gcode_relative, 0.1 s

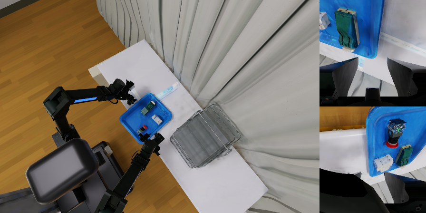R 402 -41 106, 53 37 -76, -13 93 36, 50. L 445 250 104, 53 -22 -82, -16 92 -35, 50. Camera 376 -146 1142, 17 23 -96, 81 -58 1

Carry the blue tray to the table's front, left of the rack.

T1 G91 G1 X0.0 Y0.0 Z0.0 A0.0 B0.0 C0.0 S51.0
T2 G91 G1 X0.0 Y0.0 Z0.0 A0.0 B0.0 C0.0 S50.7
